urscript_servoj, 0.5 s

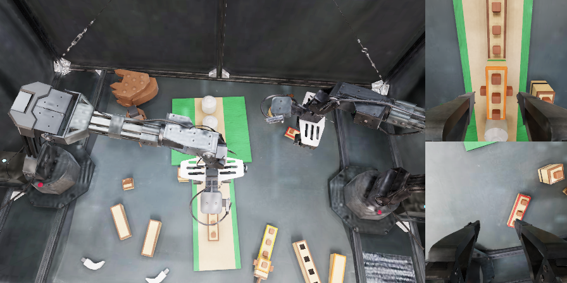R joints -30 -21 37 0 64 -24, 137 -243 141, 7 13 -99, 99 -14 6, 48. L joints -1 24 -13 1 77 81, -13 -6 120, 0 -2 -100, -10 99 -2, 47. Camera -260 -17 867, 44 2 -90, 8 -100 1
servoj([-0.5298, -0.3730, 0.6537, 0.0005, 1.1201, -0.4156]) # right
rq_move(61) # right
servoj([-0.0211, 0.4224, -0.2240, 0.0159, 1.3485, 1.4191]) # left
rq_move(62) # left

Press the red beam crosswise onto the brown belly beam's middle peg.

servoj([-0.7789, -0.2629, 0.6194, 0.0099, 1.1453, -0.4681]) # right
rq_move(60) # right
servoj([-0.0210, 0.4178, -0.2240, 0.0159, 1.3487, 1.4211]) # left
rq_move(61) # left
